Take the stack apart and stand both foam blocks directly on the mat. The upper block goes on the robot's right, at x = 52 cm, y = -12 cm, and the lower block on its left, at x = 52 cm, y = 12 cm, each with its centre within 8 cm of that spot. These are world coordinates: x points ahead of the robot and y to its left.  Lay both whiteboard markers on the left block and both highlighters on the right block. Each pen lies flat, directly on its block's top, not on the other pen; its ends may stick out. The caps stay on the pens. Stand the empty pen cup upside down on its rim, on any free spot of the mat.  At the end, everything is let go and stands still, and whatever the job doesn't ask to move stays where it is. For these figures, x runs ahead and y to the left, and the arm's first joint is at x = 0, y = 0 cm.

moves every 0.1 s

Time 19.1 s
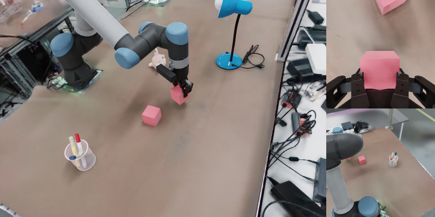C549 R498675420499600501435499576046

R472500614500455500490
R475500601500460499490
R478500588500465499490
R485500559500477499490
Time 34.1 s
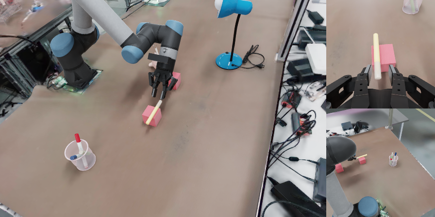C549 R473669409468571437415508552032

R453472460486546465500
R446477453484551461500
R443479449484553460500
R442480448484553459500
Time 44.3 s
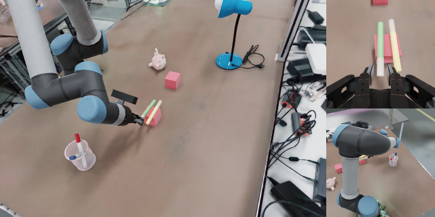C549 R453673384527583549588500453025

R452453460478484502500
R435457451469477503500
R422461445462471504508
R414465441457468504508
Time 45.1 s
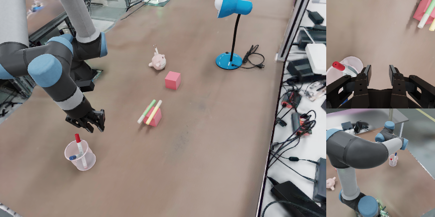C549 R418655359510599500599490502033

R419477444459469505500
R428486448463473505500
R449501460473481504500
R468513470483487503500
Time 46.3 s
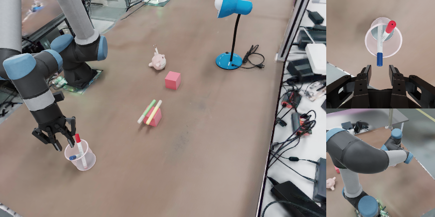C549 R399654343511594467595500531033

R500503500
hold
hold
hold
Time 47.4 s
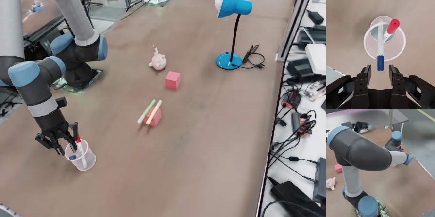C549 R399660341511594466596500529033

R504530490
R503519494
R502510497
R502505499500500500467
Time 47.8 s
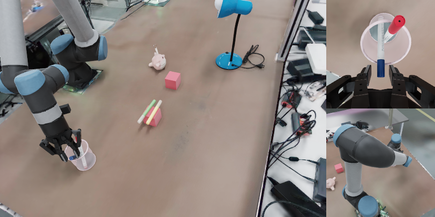C549 R399666339511593465596500529033

R502502500500500500467
R502501500501500500467
hold
R501500501500500501479
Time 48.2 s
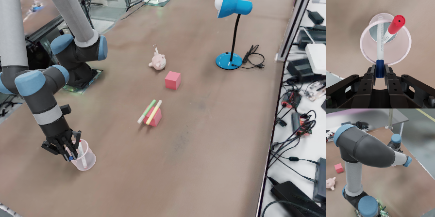C549 R399666339511593466596500529015

R501500500500499501485
R501500500500500501485
R500500500500500500485
hold
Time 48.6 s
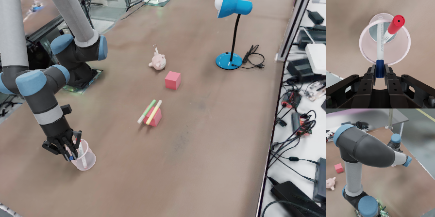C549 R400666339510593466596500529015

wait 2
R501493496
R502485492
R506467481
R509449471
R513432461
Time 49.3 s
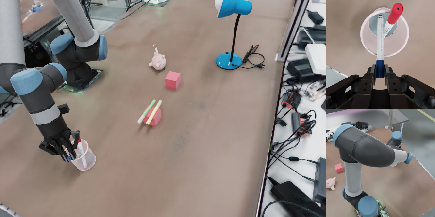C549 R401660336510594466596500529015

R515419455
R519419460501501500490
R522423468502501500490
R532445499507505500490
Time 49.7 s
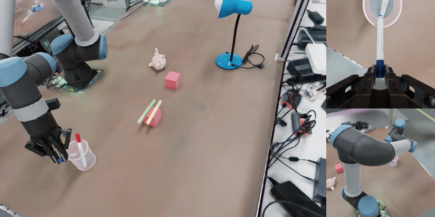C549 R405643326510594467596499528015

R542467527511508500490
R552490557516511499490
R559507578519513499490
R562515588521515499490
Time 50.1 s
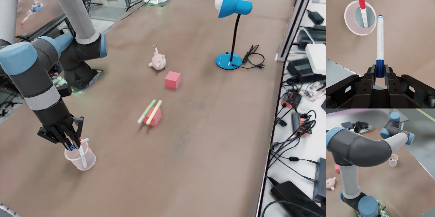C549 R417639336509597479598495520015

R563519593521515499490
R563520595522515499490
R563521595522515499490
R563521595522515499490
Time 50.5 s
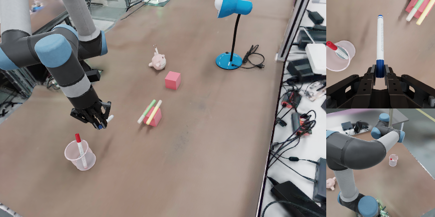C549 R432644358509600496599492506015

R563521595522515499490
R563521595522515499490
R563521595522515499490
R564520595522515499490
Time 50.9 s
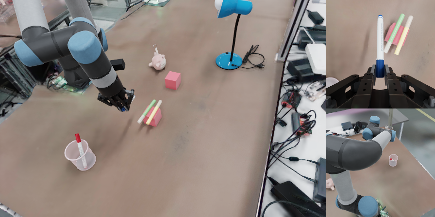C549 R448650381510599513599491492015

R564521595523515499490
R564522595523515499490
R564522595523515499490
R563523595523515500490
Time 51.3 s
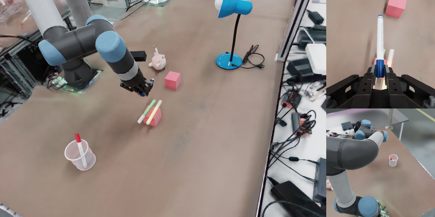C549 R464655403515594530597492478015

R563523595523515500490
R563523595523515500490
R563523594523515499490
R553529579519513499490
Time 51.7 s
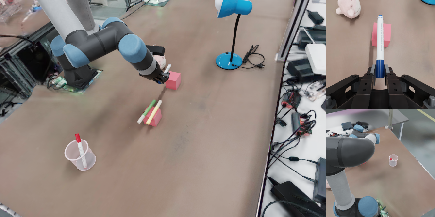C549 R479660425520587545594497465015

R543535564516511499490
R527537541510507500490
R514538522505504500490
R506527510
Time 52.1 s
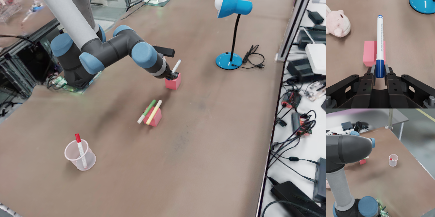C549 R487669437524582552591500458015

R502517504
R500509502
R500504501
R500502501
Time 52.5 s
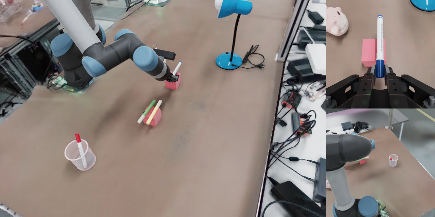C549 R488672437524582552591501458015

hold
hold
R500506501
R500511500
R500516500
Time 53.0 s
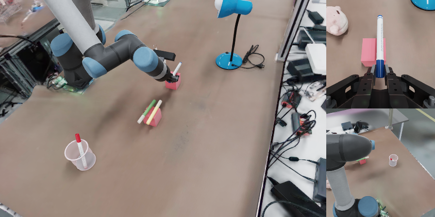C549 R488673437524582552591500458015

R500521500
R500518500
R500515500
R500509500
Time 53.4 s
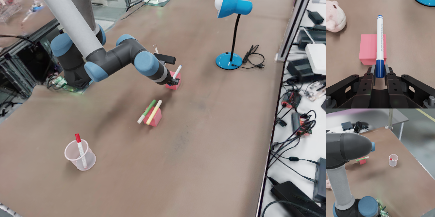C549 R488677437524582552591500458015

R500505500
R500502500501500500518
R500501500501500500518
R500500500501500500518
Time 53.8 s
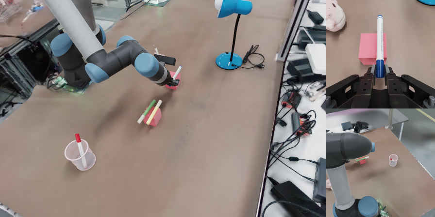C549 R488678437524582552591501458015

R500500499500500500518
R500499499500500500513
hold
hold
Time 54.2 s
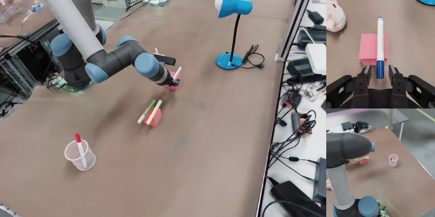C549 R488678438524582553591501458032

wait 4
R498488495
R496476491
R487464481499492496500
R479456473499483492500
R465461464498467485500
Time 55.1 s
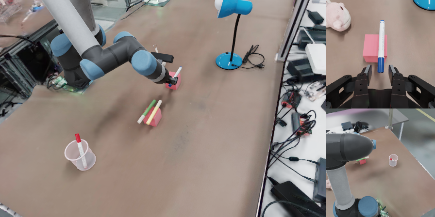C549 R485671433523581554593498463032

R454469457497453480500
R447476453497444476500
R443481451496438473500
R441483451497436473500
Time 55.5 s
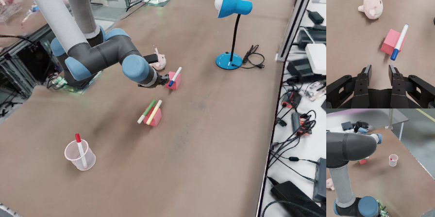C549 R473665422513580559598480505032

R441485450497435472500
R440485450497435473500
R440486450497435473500
R440486449497435473500
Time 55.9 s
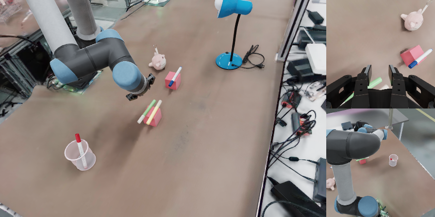C549 R459661410499581559574461555032

R441487449497435473500
R441487449497435473500
R441487449497435473500
R441486448497434473500
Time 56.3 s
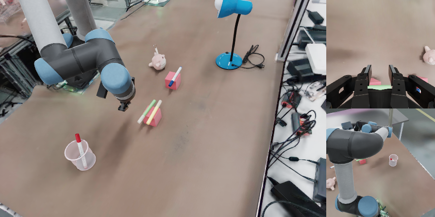C549 R445658398487584553524451584032

R441485448496434473500
R442485447496434473500
R442485447496435473500
R442485448496435473500
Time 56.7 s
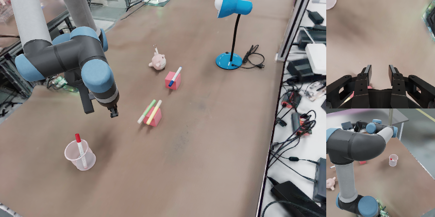C549 R432655387482589542473454584032

R442485449496435473500
R442486449496435473500
R442486449496435473500
R442486449495435473500
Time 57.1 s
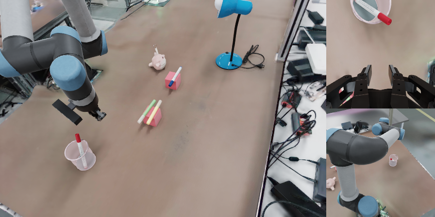C549 R417651373485595528419472551032

R443486449495435473500
R447493454495440475500
R451500459496444477500
R463511472497458482500
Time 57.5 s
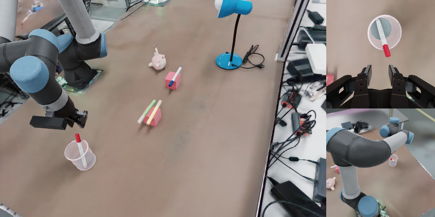C549 R404649361494598519400492505032

R474521483498471488500
R486519493498484493500
R494516499499493497500
R499511501
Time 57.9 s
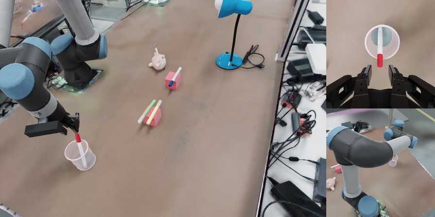C549 R399653358498599516401500487032

R501507502
R501505502
R501504502
R501503502
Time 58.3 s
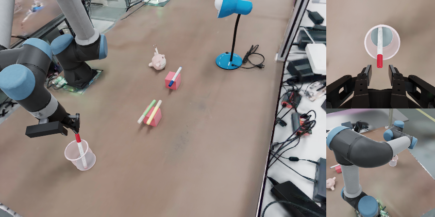C549 R399654359498599516401500487032

R501503501
R501502501
hold
hold
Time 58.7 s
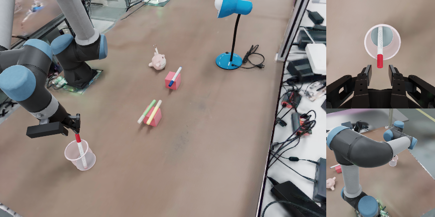C549 R399654359498599517401500487032

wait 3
R500508502
R500517503
R499530505
R499539507
R499537506
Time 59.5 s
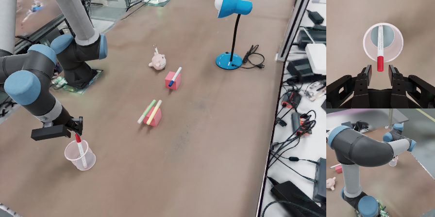C549 R399660360498599517401500487032

R499531506
R499520504
R499511502
R499505501500501500468
